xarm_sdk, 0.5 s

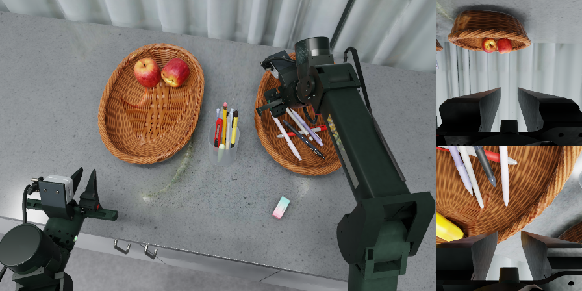R 541 -76 109, 39 28 -88, -56 83 2, 30. L 284 292 159, 98 -1 -19, 0 100 -1, 24. Camera 93 10 775, 42 5 -90, 14 -99 1
right.set_servo_cartesian([540.7, -76.1, 108.7, 178.6, 28.6, -146.5])
right.set_gripper_position(302)
left.set_servo_cartesian([283.6, 292.4, 158.9, -177.4, 78.9, -177.7])
left.set_gripper_position(248)

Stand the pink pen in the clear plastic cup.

right.set_servo_cartesian([537.6, -79.2, 75.7, 176.6, 20.7, -144.3])
right.set_gripper_position(304)
left.set_servo_cartesian([283.6, 292.4, 158.9, -177.3, 78.8, -177.5])
left.set_gripper_position(255)
